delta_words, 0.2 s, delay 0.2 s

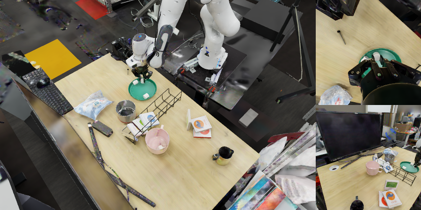R -101 1117 984, -1 100 0, 96 1 -27, 24. Camera 1150, 0 82 57, 100 0 0

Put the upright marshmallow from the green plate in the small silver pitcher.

R right 7 up 56 tipright 1 open 1
